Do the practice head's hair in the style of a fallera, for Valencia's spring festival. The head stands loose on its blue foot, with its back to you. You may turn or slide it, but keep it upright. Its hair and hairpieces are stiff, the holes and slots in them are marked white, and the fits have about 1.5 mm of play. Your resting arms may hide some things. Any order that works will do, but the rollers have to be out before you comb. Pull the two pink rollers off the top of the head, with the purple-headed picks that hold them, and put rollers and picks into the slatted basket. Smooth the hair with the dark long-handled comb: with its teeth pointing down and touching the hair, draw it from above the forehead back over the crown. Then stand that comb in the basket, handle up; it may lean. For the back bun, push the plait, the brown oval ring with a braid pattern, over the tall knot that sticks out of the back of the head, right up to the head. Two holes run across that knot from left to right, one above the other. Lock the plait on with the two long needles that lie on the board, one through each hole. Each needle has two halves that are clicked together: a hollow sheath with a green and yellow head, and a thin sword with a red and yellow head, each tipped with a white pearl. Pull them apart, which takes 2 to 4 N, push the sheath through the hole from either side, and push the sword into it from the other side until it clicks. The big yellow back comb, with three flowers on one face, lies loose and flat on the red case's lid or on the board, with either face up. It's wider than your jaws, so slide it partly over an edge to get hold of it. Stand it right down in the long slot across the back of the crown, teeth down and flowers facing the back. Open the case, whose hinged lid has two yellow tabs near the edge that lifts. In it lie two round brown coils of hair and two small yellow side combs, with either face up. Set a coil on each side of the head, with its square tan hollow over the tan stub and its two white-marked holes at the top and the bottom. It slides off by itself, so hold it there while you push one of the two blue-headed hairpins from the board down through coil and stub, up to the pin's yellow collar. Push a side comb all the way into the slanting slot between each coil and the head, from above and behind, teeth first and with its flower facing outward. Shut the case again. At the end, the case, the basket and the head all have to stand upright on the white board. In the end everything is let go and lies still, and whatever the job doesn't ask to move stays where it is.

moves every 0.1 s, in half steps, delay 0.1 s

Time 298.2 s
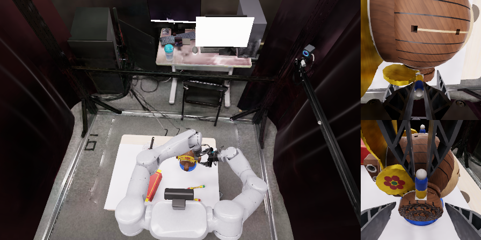C557 R533840385418555515519501598068e596763310 L535829385520598497511501599011e458750342

hold
L500502500500500500514
L500502500500500500507
hold
hold
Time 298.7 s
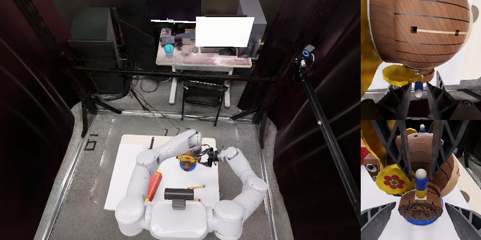C557 R534840385418555515519501598068e596763310 L535829385520598497511501599018e458750343

hold
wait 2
L502476500
L502452500
L496434500495500492514
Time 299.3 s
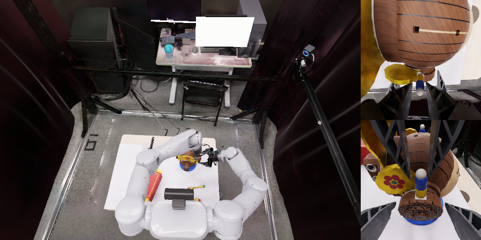C557 R534840385418555515519501598068e596763310 L535827385520598497511501599018e457749343

L488428497487500483514
L478436497481498477509
L474444494480496471500
L470454492478494470500
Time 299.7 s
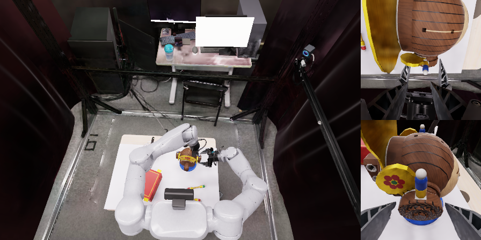C557 R534840385418555515519501598068e596763310 L532814383532594487512510599032e449746344

L471462490476494470500
L473468490476492470500
L471474490478490470500
L471480488478488470500
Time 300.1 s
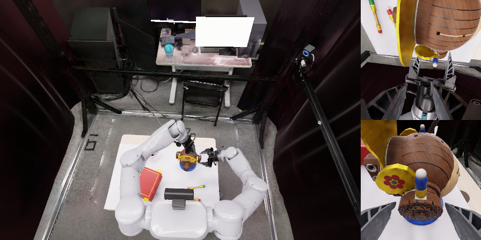C557 R534840385418555515519501598068e596763310 L527807381552581474511524596032e438749341

L471482488478486470500
L471486488478486470500
L471488488478486470500
L471492488478482472500
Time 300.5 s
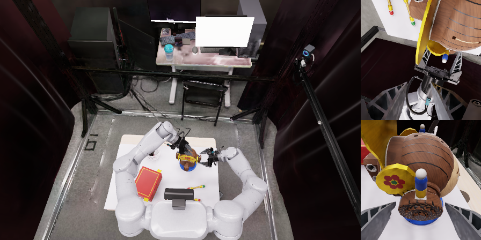C557 R534840385418555515519501598068e596763310 L521803379571563468509537593032e429756336

L471492488480482473500
L471494488480480473500
L471496490480478475500
L469500490479478477500
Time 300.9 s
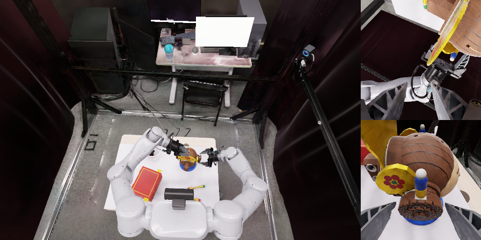C557 R534840385418555515519501598068e596763310 L516801376586543471505549587032e421763328

L471500490479478477500
L471502488479476479500
L469504488479476479500e463520447
L469504488479474479500e464516445
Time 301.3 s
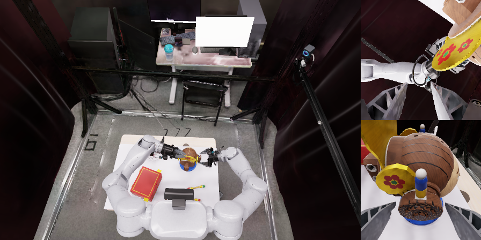C557 R534840385418555515519501598068e596763310 L511801375595524481500561579032e414769317

L469508488479474483500
L469506486479474483500
L469504488479474485500
L469504486479474485500
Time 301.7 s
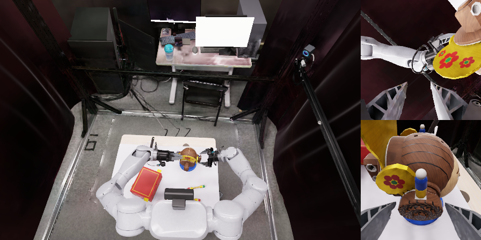C557 R534840385418555515519501598068e596763310 L505802373600509498495573568032e408773306

L469502486479472485500
L469506486479472489500
L471504486479472489500
L471504486477472488500
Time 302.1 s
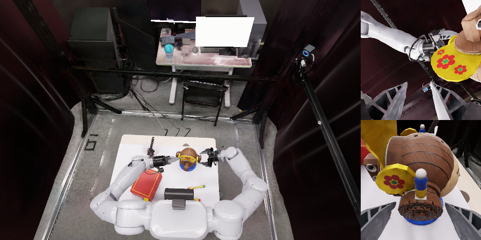C557 R534840385418555515519501598068e596763310 L498803371598500518490583554032e403774293

L471506484477472490500
L469506486476472492500
L469506486476474492500
L471510486474474494500
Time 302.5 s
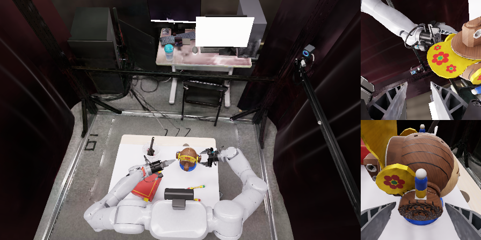C557 R534840385418555515519501598068e596763310 L492804370592499539486592536032e399772281

L471512486474474494500
L471512484474474494500
L471514486474474496500
L473516484474476498500
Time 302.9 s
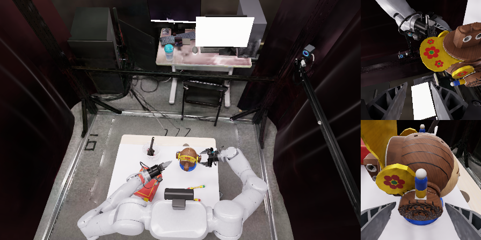C557 R534840385418555515519501598068e596763310 L486807368582505556484598515032e395768272

L473518484472476498500
L473520486472476500500
L473522486472476500500
L473526486472476500500
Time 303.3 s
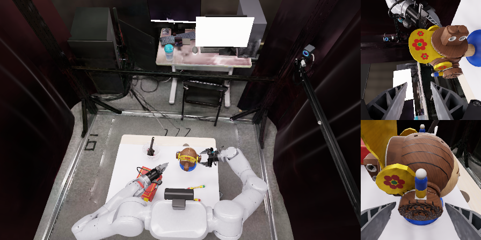C557 R534840385418555515519501598068e596763310 L480812365571518569484598491032e393764265

L475532486472478500500
L477536488474480500500
L479534491478484501500
L484526493482488501500
